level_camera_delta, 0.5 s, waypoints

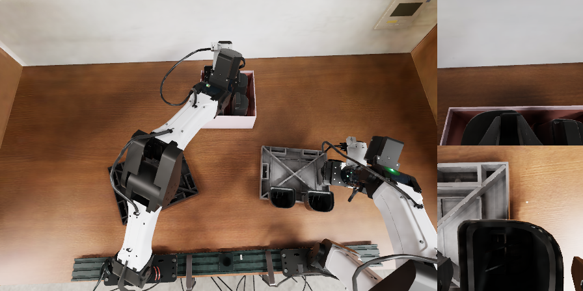R 358 711 194, 2 95 32, 100 1 -10, 86. L 5 629 528, 1 52 86, 100 -1 -1, 11. Camera 794, -1 93 37, 100 1 0

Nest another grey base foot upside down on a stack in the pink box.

R500500500500500500499 L502533499495500503489
